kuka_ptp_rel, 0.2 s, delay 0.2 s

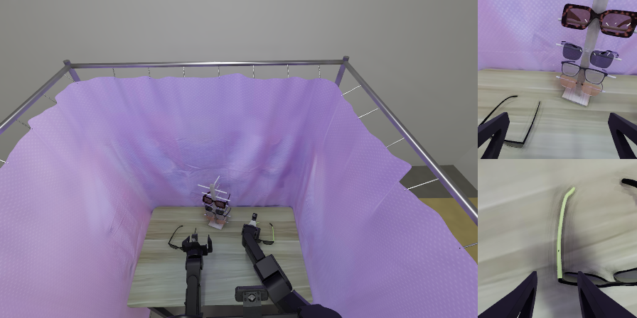R joints -33 -11 25 -52 -8 -45 62, 541 -58 75, 37 -12 -92, -32 -95 0, 40. L joints -1 -4 2 112 5 0 -43, 445 235 243, 93 1 -37, 2 -100 1, 99. Camera -48 44 1371, 68 -2 -73, -3 -100 0

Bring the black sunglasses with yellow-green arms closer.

R: PTP_REL {A1 -3.85, A2 -0.82, A3 -2.42, A4 10.52, A5 -2.88, A6 3.03, A7 -5.30}
R: GRIP(39.7)
